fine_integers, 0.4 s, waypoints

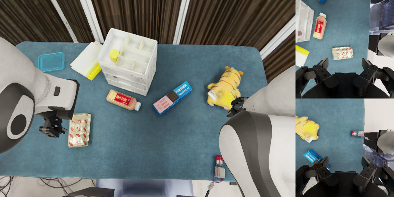R 321 -244 309, -2 0 -100, -100 0 2, 85. L 323 254 314, -1 0 -100, -100 -3 1, 85. Camera 192 -7 846, 36 4 -93, 9 -100 0
32138,-24415,30866,22081,-22135,-305,8494,32279,25384,31411,22432,-21833,-140,8496

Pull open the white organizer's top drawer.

33899,-21030,29764,23215,-20819,724,4399,31957,27973,31414,22432,-21833,-140,8496
